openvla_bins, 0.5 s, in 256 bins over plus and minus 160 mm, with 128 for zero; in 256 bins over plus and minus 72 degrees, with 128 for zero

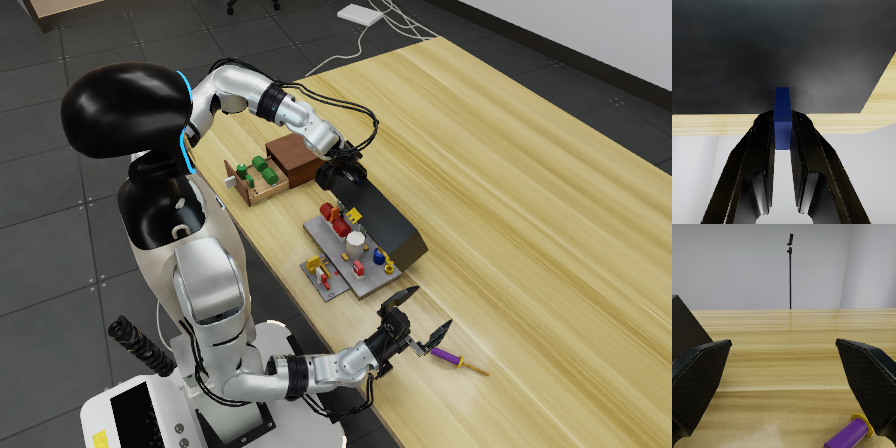R 166 146 765, 80 -55 25, 59 62 -51, 78. L 54 -105 921, 49 30 82, -54 -64 55, 8. Camera 790, 0 -65 -76

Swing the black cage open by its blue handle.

128 128 128 128 128 128 255 157 120 149 133 134 122 2
